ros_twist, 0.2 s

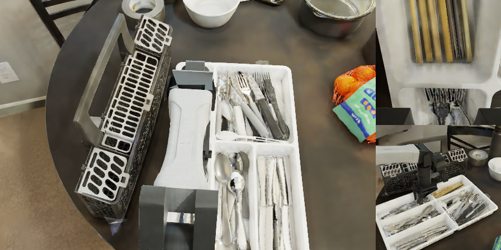R 439 45 37, -1 2 -100, 10 -99 -2, 22. Camera 146 -12 759, 49 10 -87, 17 -99 -1

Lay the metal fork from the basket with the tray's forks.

twist: {linear: {x: -0.003, y: 0.002, z: -0.043}, angular: {x: -0.01, y: 0.06, z: 0.00}}
gripper: {position: 0.017}
